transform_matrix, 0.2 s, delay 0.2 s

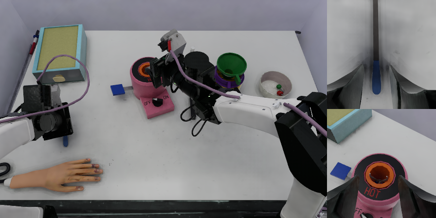R 445 35 175, 76 64 -13, 64 -76 1, 55. L 299 338 17, 49 12 -86, 24 -97 0, 36. Camera -35 16 727, 51 -1 -86, -1 -100 1
right matrix: 0.092 0.645 0.759 0.445 0.092 -0.764 0.638 0.035 0.992 0.011 -0.129 0.175; gripper: 0.055
left matrix: 0.837 0.235 0.494 0.299 0.203 -0.972 0.118 0.338 0.508 0.001 -0.861 0.017; gripper: 0.036

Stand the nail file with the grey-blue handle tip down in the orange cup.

right matrix: 0.100 0.644 0.759 0.443 0.099 -0.765 0.636 0.031 0.990 0.011 -0.140 0.179; gripper: 0.056
left matrix: 0.846 0.231 0.480 0.295 0.201 -0.973 0.114 0.338 0.493 0.000 -0.870 0.015; gripper: 0.037
